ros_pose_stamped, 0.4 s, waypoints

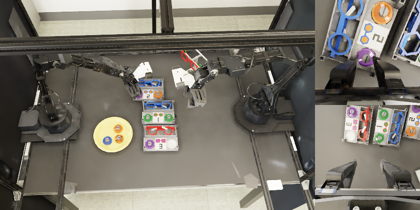R -39 -112 229, -4 34 -94, 99 11 0, 50. L 141 93 34, 9 -32 -94, -96 -29 0, 29. Camera -628 38 1175, 52 -3 -86, -5 -100 0
right_pose: {position: {x: -0.0390, y: -0.1120, z: 0.2290}, orientation: {x: -0.656, y: -0.734, z: -0.116, w: 0.131}}
right_gripper: {position: 0.0505}
left_pose: {position: {x: 0.1410, y: 0.0929, z: 0.0337}, orientation: {x: 0.792, y: -0.587, z: 0.135, w: 0.103}}
left_gripper: {position: 0.0289}

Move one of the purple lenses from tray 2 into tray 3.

right_gripper: {position: 0.0514}
left_pose: {position: {x: 0.1400, y: 0.0926, z: 0.0283}, orientation: {x: 0.791, y: -0.587, z: 0.136, w: 0.103}}
left_gripper: {position: 0.0292}
